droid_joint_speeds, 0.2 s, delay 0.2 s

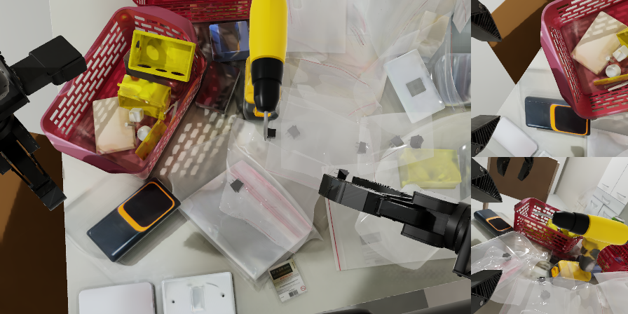R joints 29 -16 -17 -140 -98 64 -24, 302 -82 176, 53 71 -48, 10 -61 -79, 86. L joints -96 59 -101 -111 57 87 -37, 361 321 149, -18 0 -98, -78 -60 15, 92. Camera 147 73 846, 30 -4 -95, -12 -99 0

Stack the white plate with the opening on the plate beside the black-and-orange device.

[0.00, 0.00, 0.00, 0.00, 0.00, 0.00, 0.00, 0.21, 0.24, 0.34, -0.10, -0.94, 0.14, -0.46, 0.66, 0.14]
